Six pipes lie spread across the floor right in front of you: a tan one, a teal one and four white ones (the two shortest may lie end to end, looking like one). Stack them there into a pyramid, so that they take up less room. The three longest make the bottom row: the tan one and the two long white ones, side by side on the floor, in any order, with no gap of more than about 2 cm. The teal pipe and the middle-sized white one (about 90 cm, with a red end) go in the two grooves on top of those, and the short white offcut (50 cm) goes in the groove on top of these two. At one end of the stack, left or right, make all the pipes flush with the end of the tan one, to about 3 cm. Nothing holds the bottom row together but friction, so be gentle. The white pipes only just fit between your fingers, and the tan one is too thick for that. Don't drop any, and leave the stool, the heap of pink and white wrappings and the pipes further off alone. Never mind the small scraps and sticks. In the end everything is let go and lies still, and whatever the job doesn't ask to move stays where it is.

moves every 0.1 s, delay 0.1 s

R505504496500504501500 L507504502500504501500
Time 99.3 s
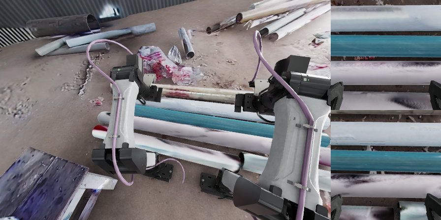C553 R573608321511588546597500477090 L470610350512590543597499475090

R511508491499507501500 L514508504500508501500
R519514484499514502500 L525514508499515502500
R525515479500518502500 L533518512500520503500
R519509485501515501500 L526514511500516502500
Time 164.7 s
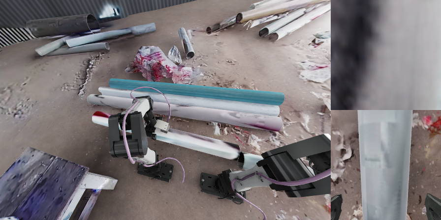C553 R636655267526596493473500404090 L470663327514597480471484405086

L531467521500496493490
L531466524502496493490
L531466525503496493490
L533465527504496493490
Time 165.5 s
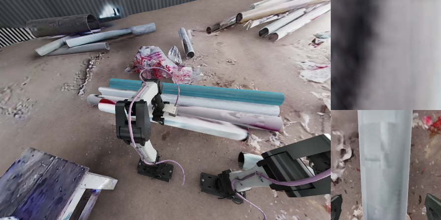C553 R636655267526596493473500404090 L483652345516598486473491404086

L542470522505497493490
L546472521506497492490
L548473521506497492490
L548475519506497492490
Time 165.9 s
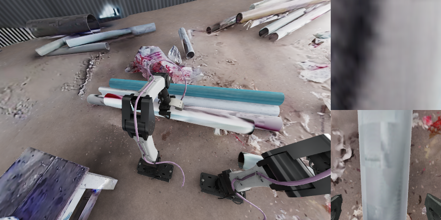C553 R636655267526596493473500404090 L494650352516598489473493404086

L551476519506497492490
L554477518507497492490
L553477518507497492490
L554477519508497492490
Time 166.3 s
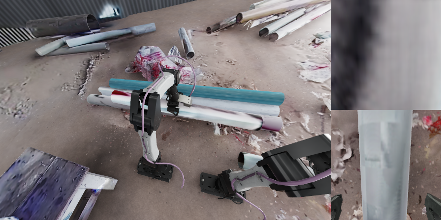C553 R636655267526596493473500404090 L504650356515598489473494404086

L554477521509497492490
L552477521509497492490
L553477522510496492490
L553477524510495493490
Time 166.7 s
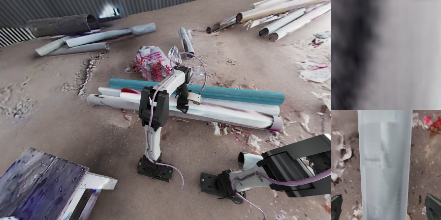C553 R636655267526596493473500404090 L518650359516598490471495405086

L550476524511494493490
L546476523511494493490
L539476520510494493490
L533475519510495494490
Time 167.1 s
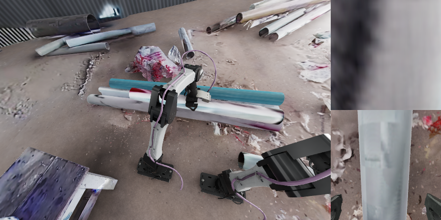C553 R636655267526596493473500404090 L531651364517598493471498404086

L529474518510495494490
L524474515510496494490
L522474512509497494490
L521474511509498494490
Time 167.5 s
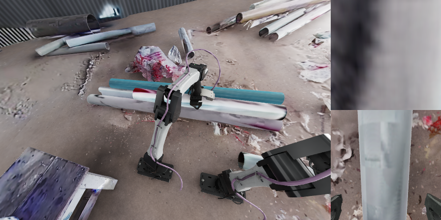C553 R636655267526596493473500404090 L536652367517598495474500403086

L522474512509499493490
L522475512510499493490
L522475512510499493490
L522474512510499493490
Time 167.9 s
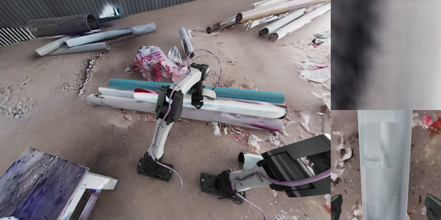C553 R636655267526596493473500404090 L538653368517598495475500403086

L521473512510500493490
L519472510509500493490
L516471508509500493490
L515470507509500493490
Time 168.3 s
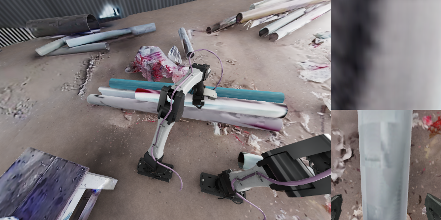C553 R636655267526596493473500404090 L539654369517599496475501403086

L515471507509500493490
L515470507509500493490
L514472506508500493490
L512475505507500493490
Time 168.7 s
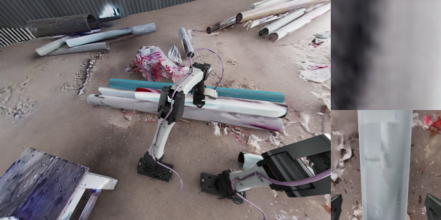C553 R636655267526596493473500404090 L540653369517599498475503403086

L508480504505500494490
L505483503504500495490
L504484503504500495490
L504485503503500495490
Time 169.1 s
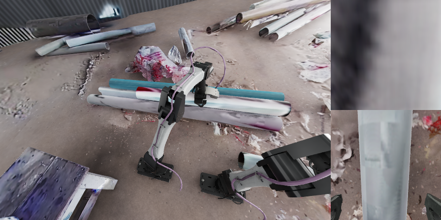C553 R636655267526596493473500404090 L542650370518598501475506403086

L503488502503500496490
L502494501
hold
L500505501
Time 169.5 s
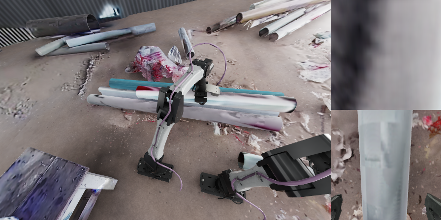C553 R636655267526596493473500404090 L543646370522597504475510404086

L499507501
L499507500
L500506500
L500506499
L499506499
L499506500
L499506500
R500511499 L502512499501500502490
R499521499 L505518498503499503490
R498533498 L505521498504499503490
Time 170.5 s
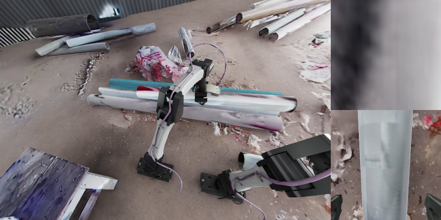C553 R635657267526596493473500404090 L543650370522597504476509403086

R499536498 L506513499506499503490
R503529499 L506501503508500501490
R506524500 L505496506508500499490
R507520500 L502498504506500500490
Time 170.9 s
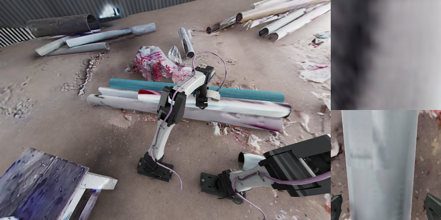C553 R634666267524597492472499404090 L544656369520598505476509403086

R505519500 L500500503505500500490
R503516499 L500500503504500501490
R502514499 L500502503503500501490
R501513499 L500504502
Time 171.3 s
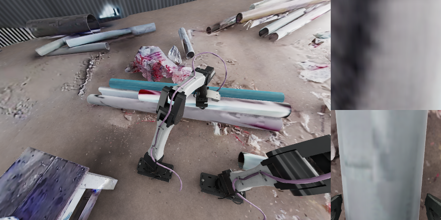C553 R635670267526596493472500404090 L545656369520598507476512404086

R500515499 L500506502
R500516499 L500508502
R500515499 L500509502
R500512499 L500510502
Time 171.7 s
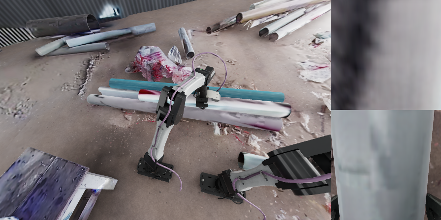C553 R635673267526596493472500404090 L545656370521597508476513404086

R499509499 L500510502
R499507499 L500510502
R499507499 L500510501
R498507499 L500510501
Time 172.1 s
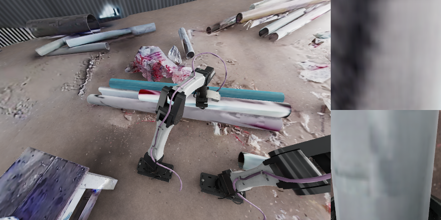C553 R635674267527596493472500404090 L545656370521597509476514404086

R498507499 L500509501
R498506499 L500509501
R499503499 L499509500
L499508500
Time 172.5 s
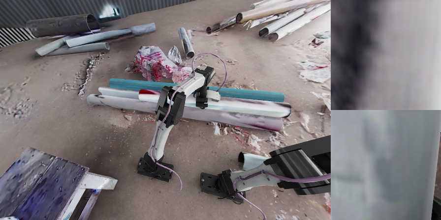C553 R635675267526596492472500404090 L545656370521597510475515404086

L499508500
L499508500
L499508500
L499508500
L499507500
L499507499
L499507499
L499507499
L500507499
L500507499
L499506499
L499507499
L499506499
L499506499
R500500500500501500473 L500503500500500501490
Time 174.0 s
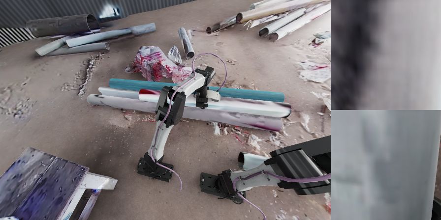C553 R635675267526596493472500404090 L545656370521597510475515404086

R500500500500501500473 L500500501
R497493505500501501480 L500500501500500500514
R494485511500501500480 L500500501500500500505
R491475518500500500480 L500496500
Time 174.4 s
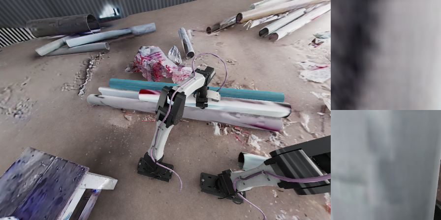C553 R635675267526596493473500404084 L545657370521597511476516404087

R489465526 L497490498
R488455532 L494483498
R491447535502501497490 L493477497
R498449530503502494490 L493476497
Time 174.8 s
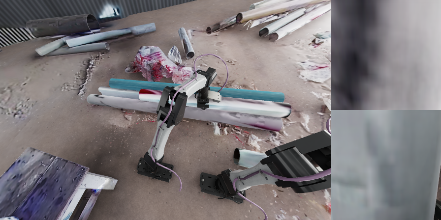C553 R628671275519598491475496403084 L547657370520597512477516404089

R499444534503503492490 L492467495
R497439539504503491490 L491459493
R493434546504503490490 L482444490498503496500
R491430549504504490490 L474433488498503493500
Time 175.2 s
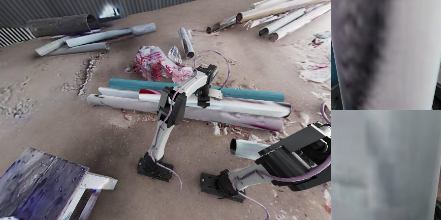C553 R624661287518598494477498403084 L547650370521597512477517404090

R491435541503505490490 L461440485499504493500
R493441532503506491490 L449443482500504493500
R493448525502506492490 L443450479501505494500
R496457514501506492490 L456463480500506495500
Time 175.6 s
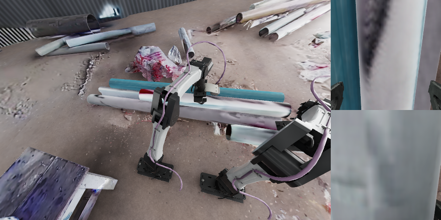C553 R620650300521598496478501403084 L539640369525596514480519404090

R497458517501505492490 L461472482500507495500
R496459521501504492490 L460476482500508495500
R496455527502504492490 L452476479500507495500
R499462523502503492490 L460472483502506495500
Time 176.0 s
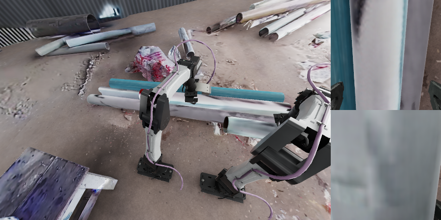C553 R616641308522598497476502403084 L525636367527595514480520404090

R497467523502504493490 L461469482503507494500
R495470523502504494490 L461470481503508494500
R492468529503504493490 L455474477502508494500
R495470525504503493490 L462476479501507495500
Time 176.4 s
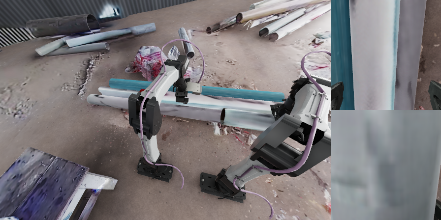C553 R613636316522598497476503403084 L513632366530594517480524405090

R495472526505504492490 L463475477502508495500
R495474527505504493490 L463476475501508494500
R493475533505504493490 L457477472501508494500
R495476528505503492490 L464478474500507495500
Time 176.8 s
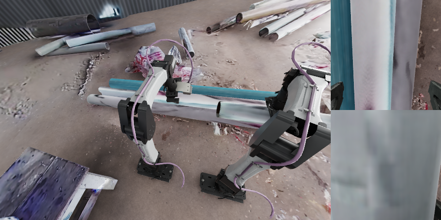C553 R610634324523597499476505403084 L503629366532592521481528406090

R494478530507503492490 L466478472500508495500
R493479530507504492490 L466479470500509495500
R493479537509504492490 L461478467500509494500
R496480531508503492490 L470480469500508495500
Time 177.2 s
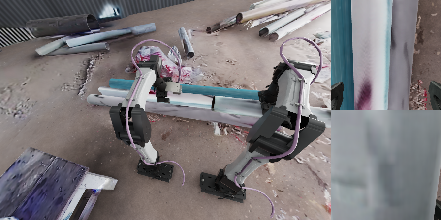C553 R605633335523597502476508403084 L488625365534591524482531407090

R495480532509503492490 L478481469500509495500
R495480536510504491490 L483483469499510494500
R494479542511504491490 L481483469499509494500
R491479547512503491490 L485483472499507494500
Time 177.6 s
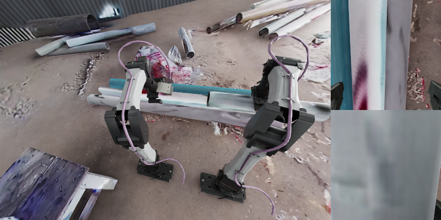C553 R601633342524597505476511403084 L481623363536590524480532408090

R490479548513503491490 L497483473500507495500
R492478546513504491490 L505482475500507495500
R494477542513504491490 L505482476500506495500
R496477538512504492490 L505483477500505495500
